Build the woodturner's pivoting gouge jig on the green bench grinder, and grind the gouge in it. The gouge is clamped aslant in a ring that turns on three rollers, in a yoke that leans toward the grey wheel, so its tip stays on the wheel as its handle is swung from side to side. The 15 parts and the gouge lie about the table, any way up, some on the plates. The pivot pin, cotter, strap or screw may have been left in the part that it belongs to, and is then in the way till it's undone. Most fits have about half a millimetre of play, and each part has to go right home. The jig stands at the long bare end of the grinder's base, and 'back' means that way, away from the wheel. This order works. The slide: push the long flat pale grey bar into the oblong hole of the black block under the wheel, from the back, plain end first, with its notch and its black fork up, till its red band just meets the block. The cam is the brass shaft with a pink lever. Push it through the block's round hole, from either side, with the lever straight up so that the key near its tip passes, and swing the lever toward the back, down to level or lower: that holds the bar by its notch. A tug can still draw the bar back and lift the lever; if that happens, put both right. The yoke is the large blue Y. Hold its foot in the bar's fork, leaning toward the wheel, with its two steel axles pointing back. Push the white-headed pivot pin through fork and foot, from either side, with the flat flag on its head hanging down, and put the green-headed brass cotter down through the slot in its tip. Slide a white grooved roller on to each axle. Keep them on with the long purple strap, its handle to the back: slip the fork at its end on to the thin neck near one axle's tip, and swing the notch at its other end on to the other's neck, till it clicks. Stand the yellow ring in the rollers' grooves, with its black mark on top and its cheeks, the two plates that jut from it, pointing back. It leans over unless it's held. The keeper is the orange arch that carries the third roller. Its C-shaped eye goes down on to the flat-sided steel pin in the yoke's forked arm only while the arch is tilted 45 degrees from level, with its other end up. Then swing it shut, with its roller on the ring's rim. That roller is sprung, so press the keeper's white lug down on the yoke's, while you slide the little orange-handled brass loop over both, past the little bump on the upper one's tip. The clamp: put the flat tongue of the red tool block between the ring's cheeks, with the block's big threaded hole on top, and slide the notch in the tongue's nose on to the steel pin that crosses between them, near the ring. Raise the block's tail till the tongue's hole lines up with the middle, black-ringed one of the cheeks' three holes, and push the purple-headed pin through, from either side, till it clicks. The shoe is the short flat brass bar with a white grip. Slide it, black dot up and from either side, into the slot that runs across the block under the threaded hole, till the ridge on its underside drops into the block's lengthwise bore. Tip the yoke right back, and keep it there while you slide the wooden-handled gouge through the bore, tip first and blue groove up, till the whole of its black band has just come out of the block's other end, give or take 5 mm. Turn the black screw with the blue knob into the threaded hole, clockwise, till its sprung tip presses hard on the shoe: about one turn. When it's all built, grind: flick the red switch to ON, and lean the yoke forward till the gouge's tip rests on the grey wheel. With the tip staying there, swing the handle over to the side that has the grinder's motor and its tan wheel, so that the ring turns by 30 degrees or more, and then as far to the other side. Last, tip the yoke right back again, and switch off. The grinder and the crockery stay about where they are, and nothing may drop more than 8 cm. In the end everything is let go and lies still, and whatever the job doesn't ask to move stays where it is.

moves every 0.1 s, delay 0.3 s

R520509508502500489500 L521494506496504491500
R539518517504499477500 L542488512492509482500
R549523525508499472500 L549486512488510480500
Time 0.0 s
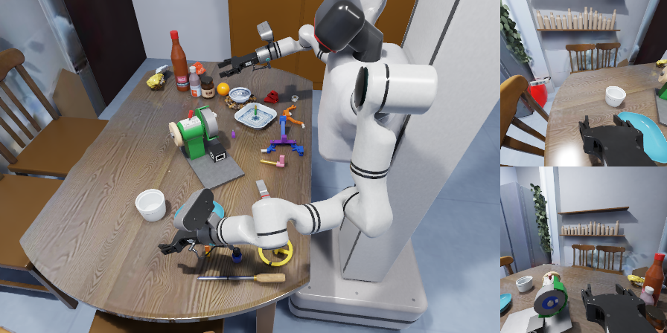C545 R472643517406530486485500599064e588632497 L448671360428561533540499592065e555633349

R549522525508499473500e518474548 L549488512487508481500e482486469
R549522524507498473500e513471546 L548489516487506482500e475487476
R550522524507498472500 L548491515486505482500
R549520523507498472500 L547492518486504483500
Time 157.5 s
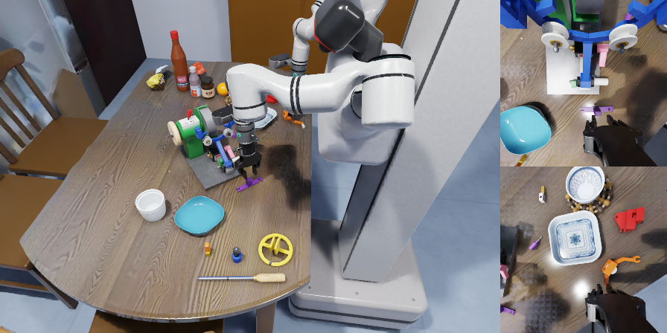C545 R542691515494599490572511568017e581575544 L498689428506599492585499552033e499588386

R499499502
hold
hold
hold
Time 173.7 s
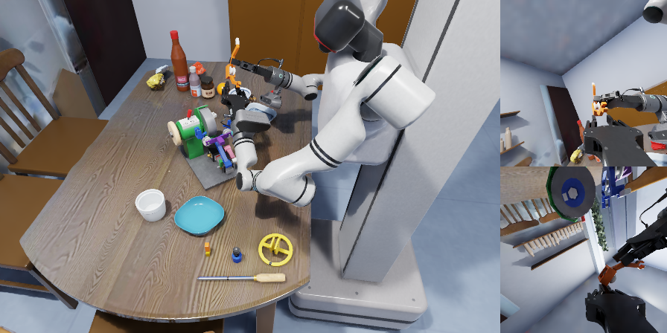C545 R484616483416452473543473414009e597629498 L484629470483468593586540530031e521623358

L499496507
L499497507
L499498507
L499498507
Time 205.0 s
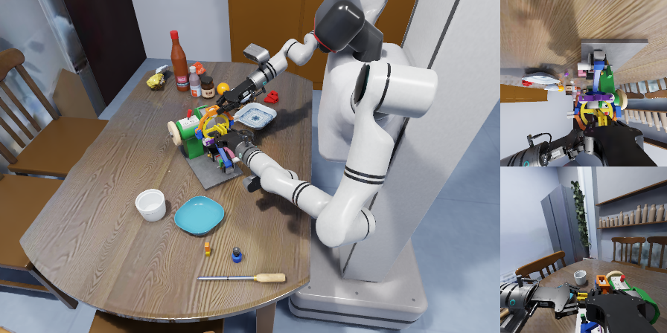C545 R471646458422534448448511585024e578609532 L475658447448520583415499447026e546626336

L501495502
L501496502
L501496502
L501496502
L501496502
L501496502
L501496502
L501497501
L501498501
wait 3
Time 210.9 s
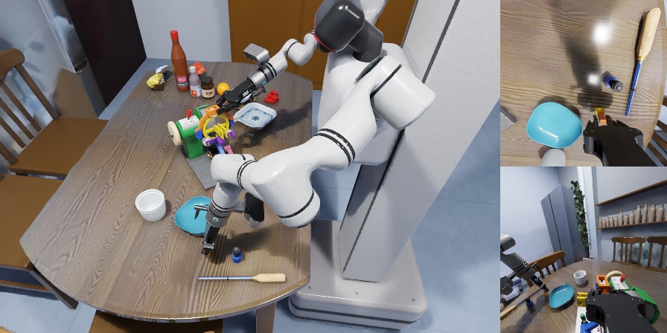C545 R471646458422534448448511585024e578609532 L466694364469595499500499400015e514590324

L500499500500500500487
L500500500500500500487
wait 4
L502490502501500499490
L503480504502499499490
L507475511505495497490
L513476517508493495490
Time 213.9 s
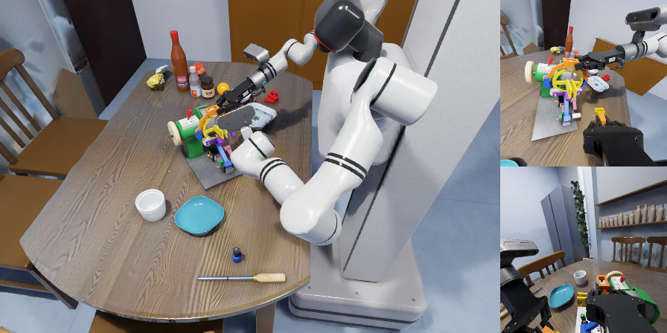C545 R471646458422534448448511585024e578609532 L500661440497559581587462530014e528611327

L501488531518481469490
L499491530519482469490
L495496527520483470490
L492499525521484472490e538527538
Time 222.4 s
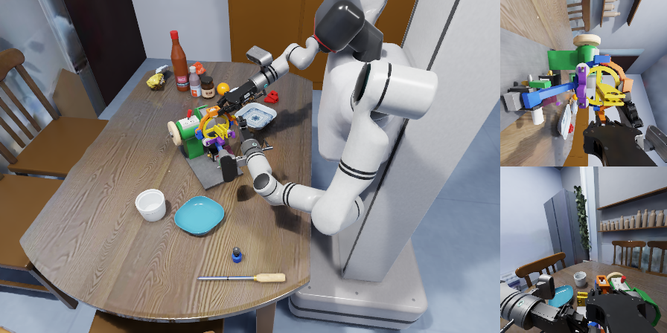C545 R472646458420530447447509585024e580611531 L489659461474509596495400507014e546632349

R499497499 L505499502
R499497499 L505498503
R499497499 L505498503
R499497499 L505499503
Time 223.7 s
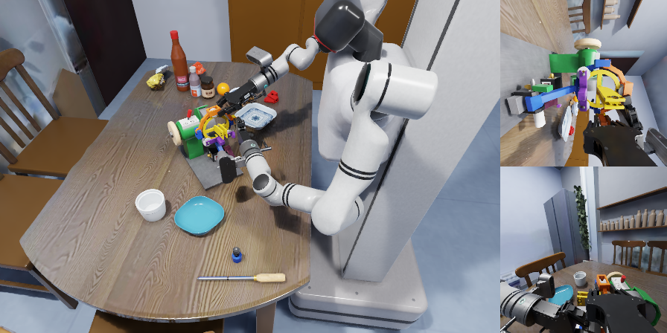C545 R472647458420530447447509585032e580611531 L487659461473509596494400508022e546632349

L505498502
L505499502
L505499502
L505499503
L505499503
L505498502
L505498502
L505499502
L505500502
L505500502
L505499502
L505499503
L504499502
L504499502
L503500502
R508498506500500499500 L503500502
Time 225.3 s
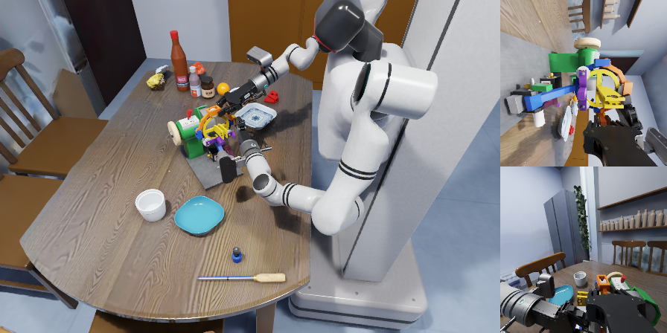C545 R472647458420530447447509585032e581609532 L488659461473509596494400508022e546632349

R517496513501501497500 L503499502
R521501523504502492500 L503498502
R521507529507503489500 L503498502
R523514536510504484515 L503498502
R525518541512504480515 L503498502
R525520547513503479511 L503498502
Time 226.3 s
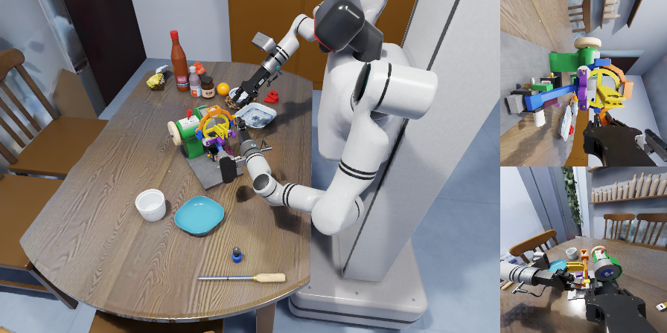C545 R490655482437567462457510590047e581580543 L488659461474509596494400508022e546632349

R519516550509499486500
R516513550508499488500
R520516548507500487500
R526521548507500486500
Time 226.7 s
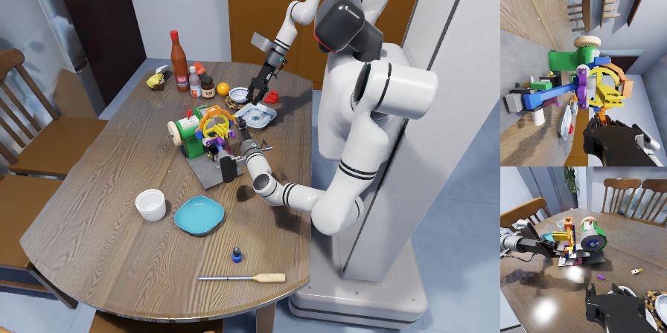C545 R501664502455585472454505589047e573560543 L488659461474509596495400508022e546632349

R526521546507498486500
R524521545506498487500
R523520544506497488500
R522520543506496490500
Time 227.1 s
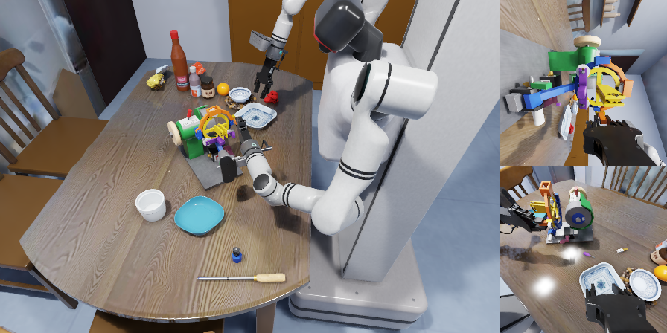C545 R510671523472594482453503588047e572559543 L488659461474509596495400508022e546632349

R522521543505495491500
R521522544504494494500e501526503
R521522544504493496500
R521522538503494497500
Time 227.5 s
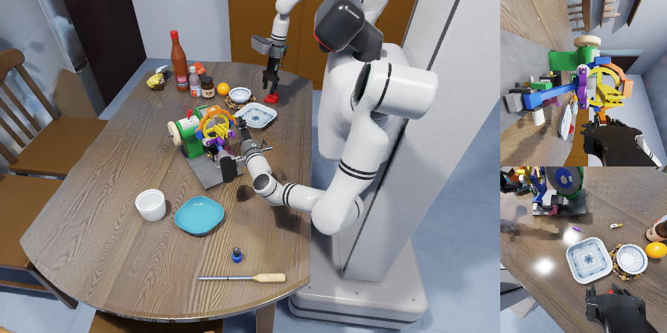C545 R519679543487599490447502585047e570565544 L488659461474509596495400508022e546632349

R516519532502494499500
R509513520500495501500
R507510513500497501500
R503505504
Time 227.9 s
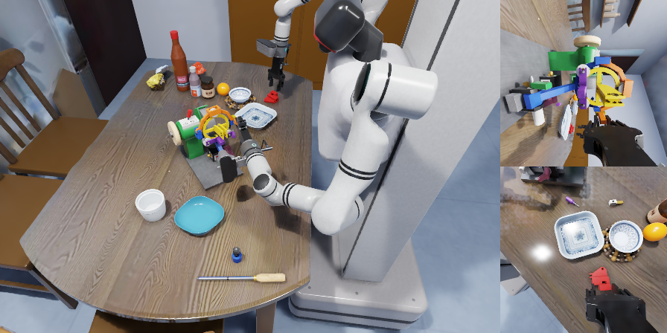C545 R526687560491599495438499578047e571573545 L488659461474509596495400508022e546632349

R502503500
hold
hold
hold
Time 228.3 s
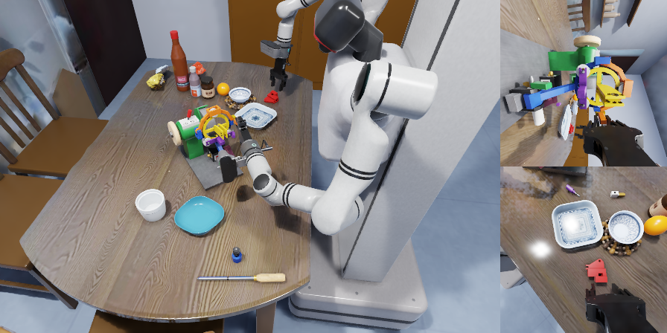C545 R528689563491599495436498576047e572577544 L488659461474509596495400508022e546632349

R498503499
R498506499
R497506499
R497506499499500500500
R497507499
R498507498
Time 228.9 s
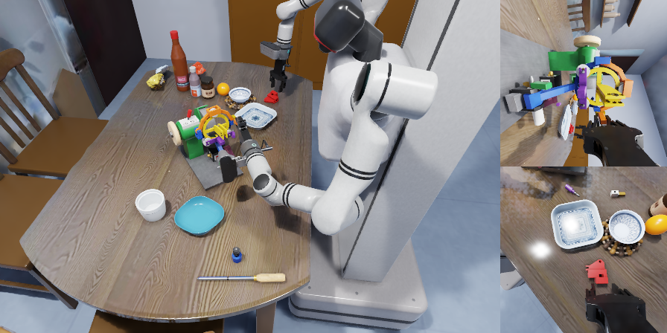C545 R528691563491599495436498577047e571578544 L488659461474509596495400508022e546632349

R497506498
R498507499
R498506499
R498506499
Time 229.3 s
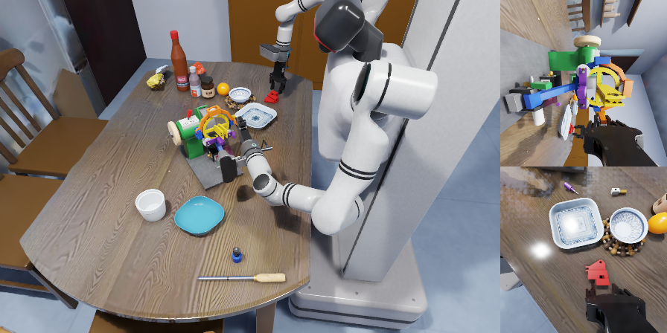C545 R527693563491599494437499577047e570581544 L488659461474509596495400508022e546632349

R498507499
R498507498
R499505499
R498504499
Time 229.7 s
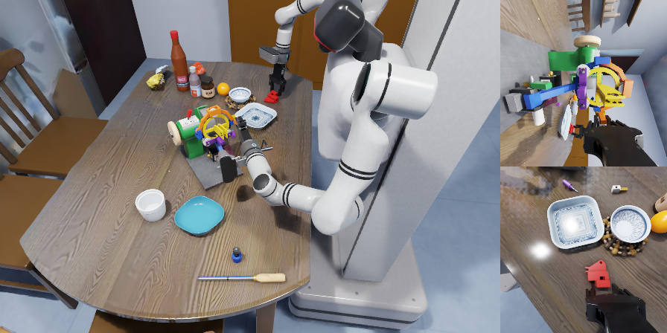C545 R527696563490599494437499577047e570583543 L488659461474509596495400508022e546632349

R498502499
R498501499
hold
hold
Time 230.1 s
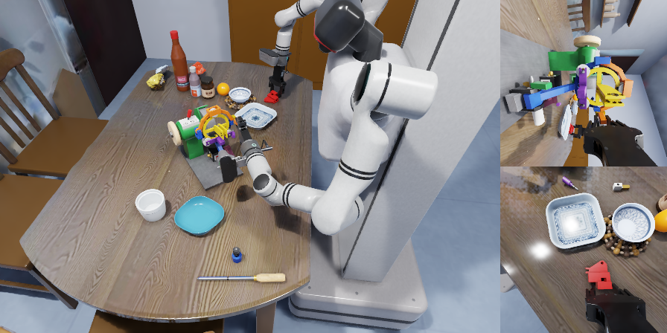C545 R527698563491599494436499577047e569584543 L488659461474509596495400508022e546632349

R499500500500499500460
R499500500500499500460
R500500499500500500466
R500500499500500500470
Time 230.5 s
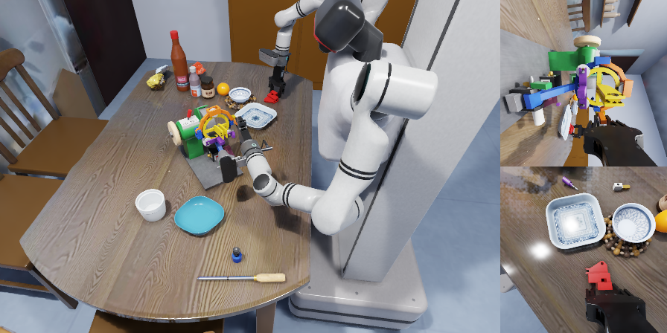C545 R527698563490599494436499577035e569584543 L488659461474509596495400508022e546632349

R500500499500500500470
R500500500500500500470
hold
hold
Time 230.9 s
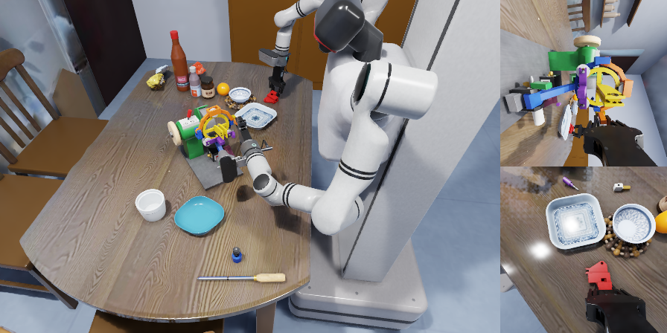C545 R526698563490599494436499577032e569584543 L488659461474509596495400508022e546631348

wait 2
R500490498499499501490 L503497491501501498500
R499479496499497502490 L506495482501501496500
R496474490500491506490 L508493479501503488500
R494475483500486509490 L510491483502505481500
R492477473500480514490 L510486490503505473508
R489477467500476518490 L511483496503505465508
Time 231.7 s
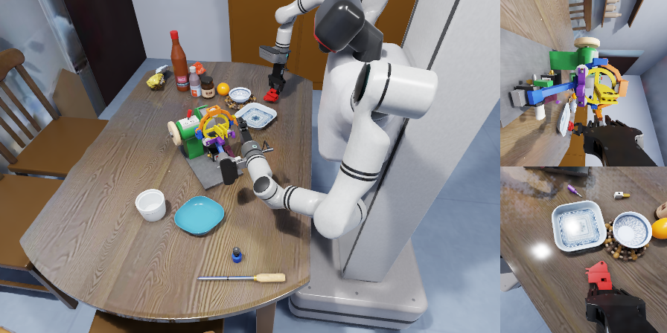C545 R525692560486599492431496572032e573580544 L491657456477509597485401505022e544629344

R489478461501475520490 L510484502503501461506
R489479460503474522490 L508487505502498459500e486488490
R489480458504474523490 L508491510503493458500e496495496
R489481457505476523490 L506495513503489462500
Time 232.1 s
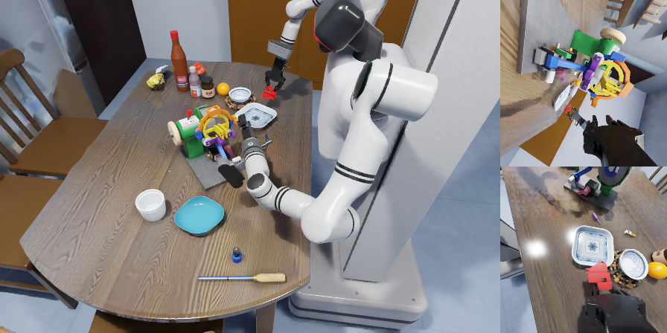C545 R519682546466593484413476543032e586575543 L495650455487512598439420501029e538623335

R487481455506478524490 L506499514504488467500
R487480455507479525490e539536474 L502501513503487473500
R487480454509480526490e536541468 L501502510502489481500
R487480453511481526490 L501502507502492488500
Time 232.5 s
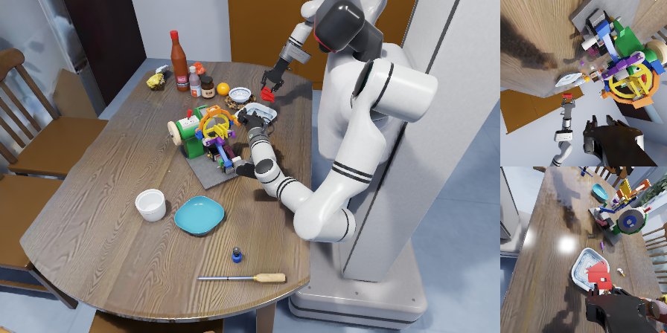C545 R512673528444579474418443504032e602581537 L498647460482515597407466488030e536622334

R485479454512483527490 L499503502501496494500
R484478455513484528490
R484478454514486529490
R483477455514487529490e505546444
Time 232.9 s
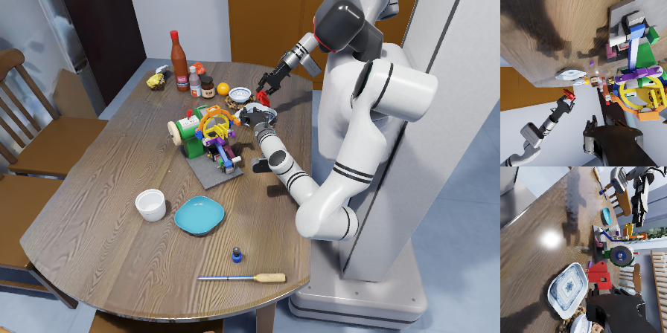C545 R506663508424556466455418465032e614598521 L498648463474516595404485476030e537623335

R483476456515490529490
R483476455516492530490
R485479461513494526490
R487482467510496522490
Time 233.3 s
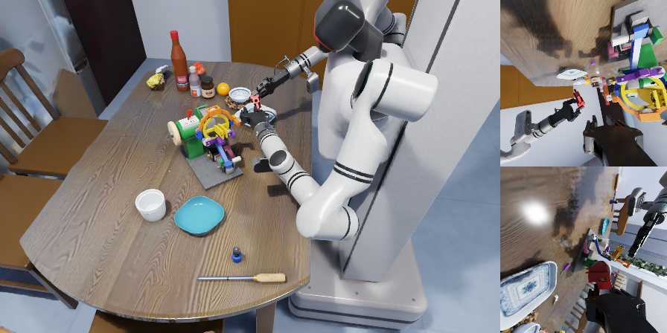C545 R500655492414533461495419441032e616612504 L498648463474516595404486476030e537623336

R491486477508498515490
R494490484504499510490
R497496493502500505490
R499498498e502498503
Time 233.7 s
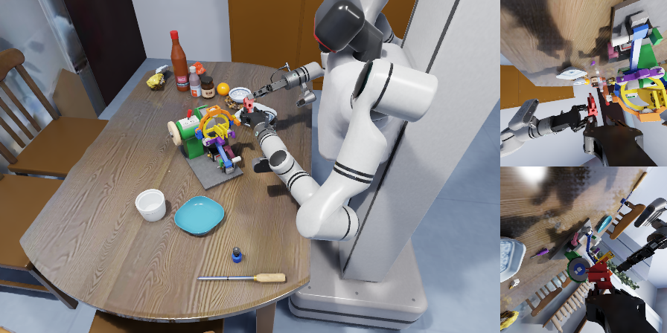C545 R495648478410512458525436428032e613622488 L498648463474516595404486476030e537623336

Re503497506
hold
hold
hold
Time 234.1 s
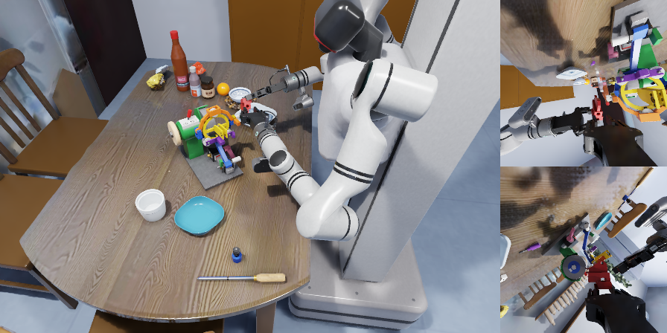C545 R494647477409510459526437427032e612622486 L498648463474516595404486476030e537623336

L500501503
L499502505
L499502507
L499501507
L499501507501500501500
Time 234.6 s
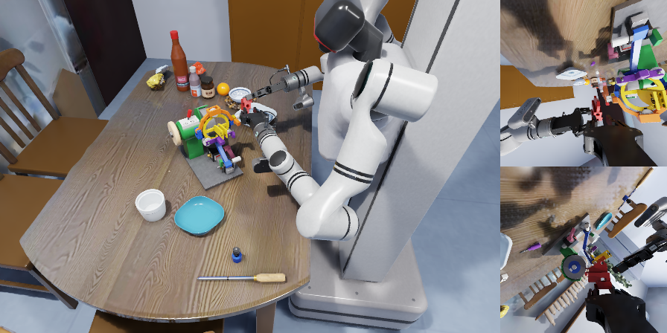C545 R495647477409510459527437427032e613622486 L498649463474517595404486476030e537624337

L499501507
L499500507
L498499508
L498500507
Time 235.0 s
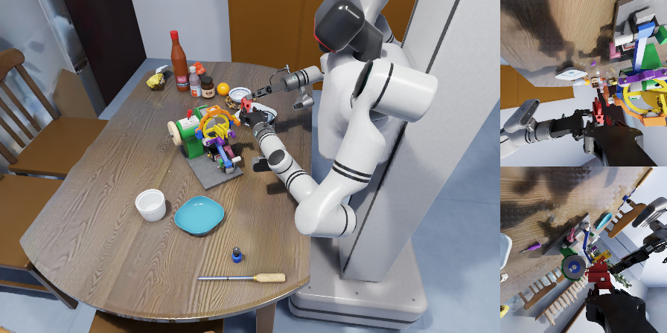C545 R495647477409510459527437427032e613622486 L497650466474516595404486476030e537625339

L498500507
L498500507
L498499507
L498499506
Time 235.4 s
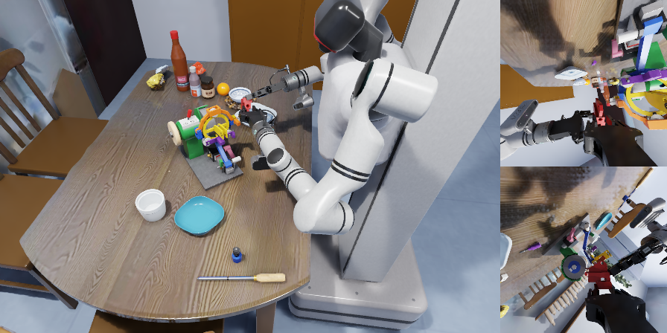C545 R495647477409510459527437427032e613622486 L497651468474516595404486476030e537626341

L498499506
L499499504
L500499502
hold
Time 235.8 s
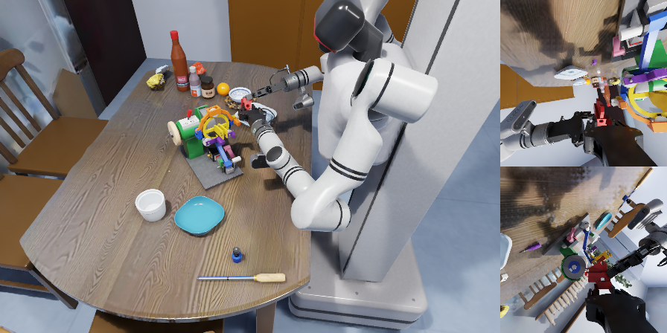C545 R495647477409510459527437427032e613622486 L496651470474516595404486476030e536626343

hold
L499499500500500501471
L499499500500500501471
L500499500500500500479
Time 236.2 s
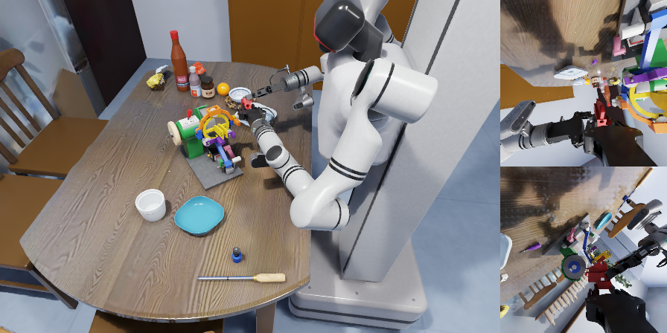C545 R495647477409510459527437427032e613622486 L496651471474516595404486476026e535627343

L500499500500500500479
L500499500500500500479
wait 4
R500501500500500500514
R500501500500500500509
R500500500500500500507
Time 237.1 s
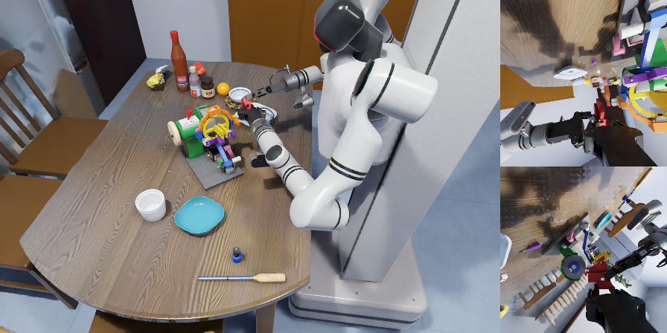C545 R495647477409509459527437427032e613622486 L496650470474516595404486476022e535627343

hold
hold
hold
hold
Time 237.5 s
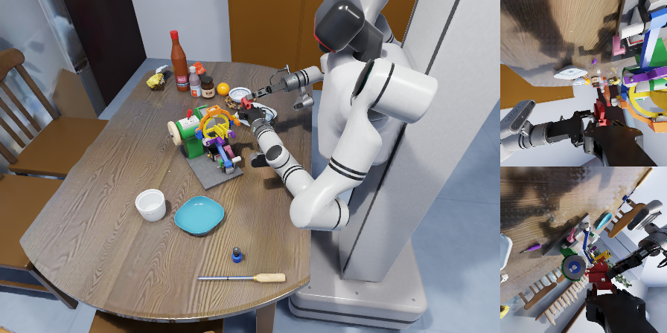C545 R495647477409509459527437427040e613622487 L496650470474516595404486476022e535627343

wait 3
R508500504502499500500
R515500509504498500500
R513504512510496499500
R508507511515493498500
R503504506511495499500e502494521
R501501501503498500500
hold
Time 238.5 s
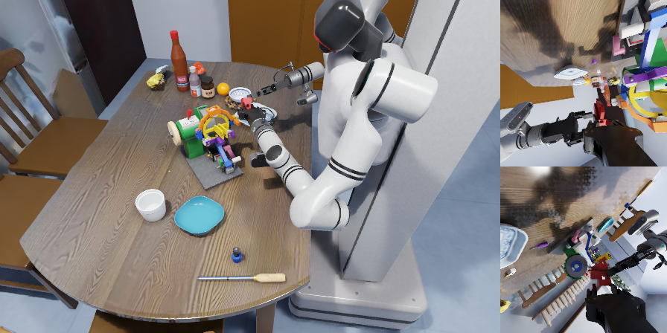C545 R499648481412516455530446421040e615620490 L496650470474516595404486476022e535627343

hold
hold
hold
L503500489500500499490
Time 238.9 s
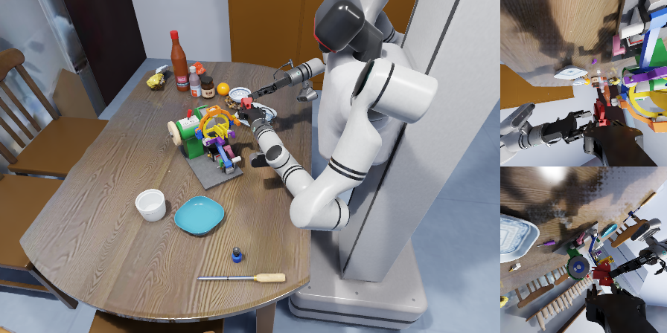C545 R500648481413517455531448420040e615619494 L496650470474516595404486476022e536626342

L506499478501501498490
R496507504513494498489 L506501467500502494490
R492515508526489497489 L503502462499503492490
R488519511533487497492 L501503462499504491490
R488522510534486496500 L499504464499504490490
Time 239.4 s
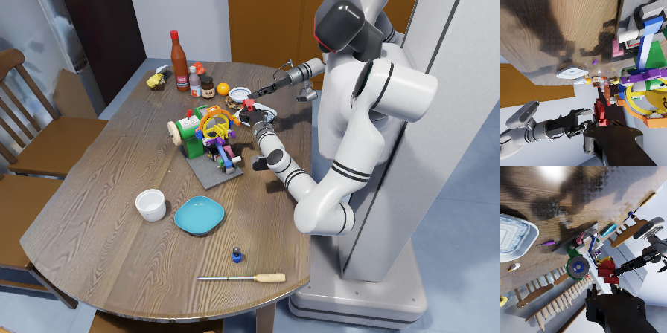C545 R499650482416524452535457417034e613617500 L498649462477516596403491478022e536622335

R487523509535485496500 L497502473498503493490
R487524509535485496500 L495501481498502496490
R487523508534484495500e462495534 L498499491e501496496
R487523508533482495500e454499528 L499501497e504502499
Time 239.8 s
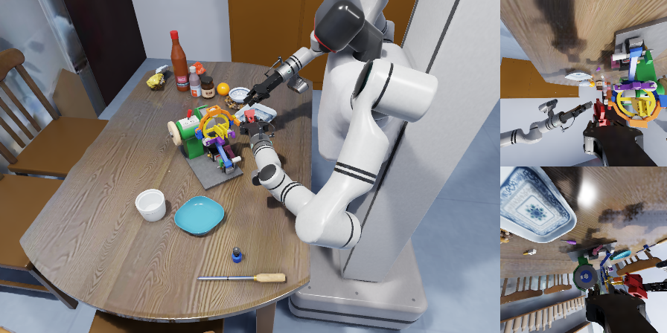C545 R494659485426549454548490413029e606615514 L498650450483520597402502483022e535616327

R487522507531480494500
R487522508529480493500
R486521509528479492500
R487521508527478490500
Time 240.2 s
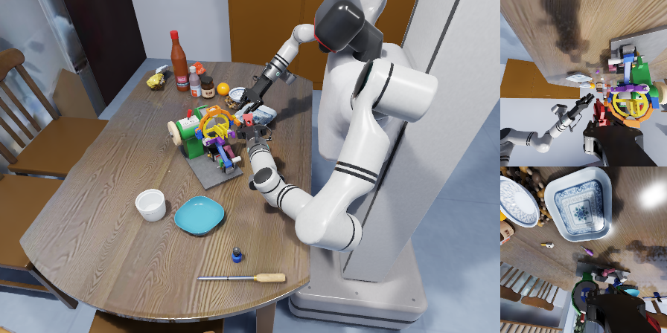C545 R490671488444576467571523434029e586611528 L497650448485520597401503484022e534614325

R486519507524477488500
R486519505522477487500
R487519502520479485500
R489521497517480484500
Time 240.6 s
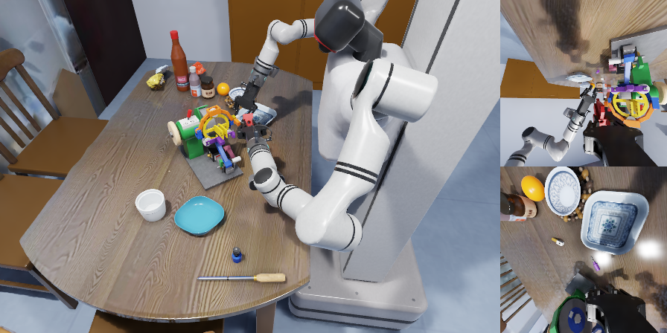C545 R487680491464591482589528465029e563608530 L498650448485520597401503484022e535614325

R489518493513484485500
R492516491510488485500
R495512490506492489500
R497508490503495493500
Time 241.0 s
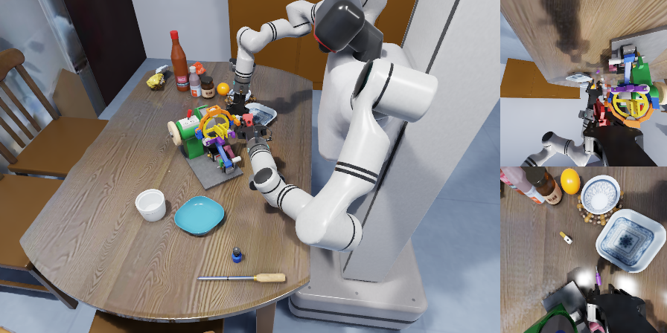C545 R483689493488599500599512497029e538603522 L498650448485520597401503484022e535614325

R499505494501498496500
R499501496
R501500498
hold
